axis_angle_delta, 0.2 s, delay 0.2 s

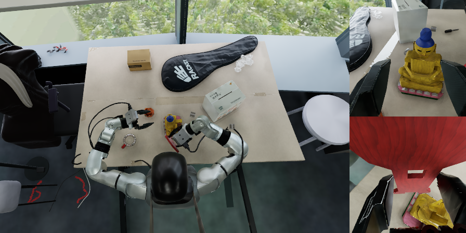R 189 -17 174, -29 68 -67, 79 57 24, 48. L 303 88 192, 24 -94 -22, -97 -24 -4, 54. Camera 3 -15 1039, 33 -2 -94, -6 -100 0

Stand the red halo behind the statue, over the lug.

right position: 0.2 -3.2 -0.2; rotation: 0.17 0.68 -0.71 12.6; gripper: 0.5
left position: -1.1 -5.7 0.3; rotation: -0.72 -0.38 -0.58 4.0; gripper: 5.4
